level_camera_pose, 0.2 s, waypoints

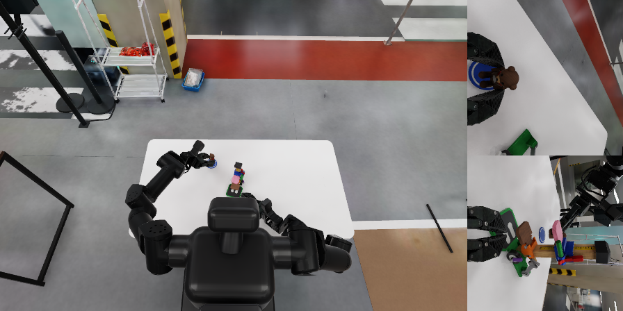R 64 1342 602, -64 26 73, 75 2 66, 3. L -121 1320 821, 56 68 48, 65 0 -76, 36. Camera 1384, 1 84 54, 100 -1 0
R516835400436526573575502566003 L470830455556568548565500424036

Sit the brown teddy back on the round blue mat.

R514836402436526572575500567002 L469832458556568547565500424000
